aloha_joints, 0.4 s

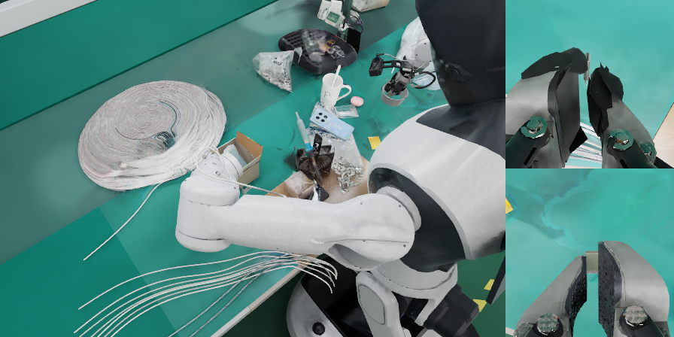R joints 16 -4 -24 -104 -10 -10 62, 373 -429 145, 20 9 -98, 51 -86 3, 6. L joints -21 -41 53 -97 -45 32 -34, 370 320 72, 0 1 -100, 14 -99 -1, 1. Camera -81 568 1106, 44 -34 -83, -62 -78 0
[-0.370, -0.712, 0.921, -1.699, -0.782, 0.551, -0.596, 0.01, 0.284, -0.070, -0.426, -1.814, -0.168, -0.171, 1.074, 0.05]

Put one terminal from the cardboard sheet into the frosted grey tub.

[-0.370, -0.712, 0.921, -1.699, -0.782, 0.551, -0.596, 0.00, 0.220, -0.159, -0.455, -1.415, -0.083, -0.282, 0.897, 0.00]
